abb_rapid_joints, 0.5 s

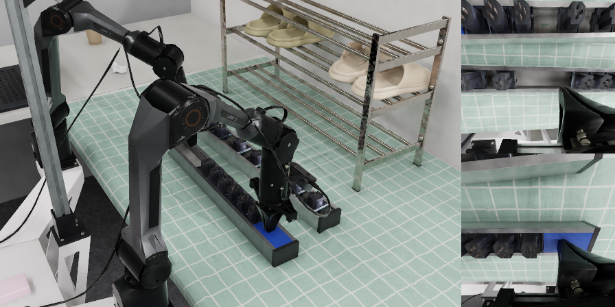R joints 6 100 -58 1 54 5, 294 -268 55, -3 -1 -100, 1 -100 1, 0. L joints -42 100 -69 6 51 -48, 282 64 93, 18 -6 -98, 1 -100 6, 0. Camera -214 -938 777, 44 72 -54, 85 -52 0
T_ROB_R: MoveAbsJ [6.4,100.4,-58.2,0.7,54.4,5.0], vmax, fine, tool0;
T_ROB_R: g_MoveTo 0.0;
T_ROB_L: MoveAbsJ [-42.2,100.2,-69.0,6.2,50.6,-48.3], vmax, fine, tool0;
T_ROB_L: g_MoveTo 0.0;

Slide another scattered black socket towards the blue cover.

T_ROB_R: MoveAbsJ [6.4,102.7,-55.1,0.6,53.6,4.5], vmax, fine, tool0;
T_ROB_L: MoveAbsJ [-29.0,92.3,-57.9,2.6,47.3,-32.9], vmax, fine, tool0;
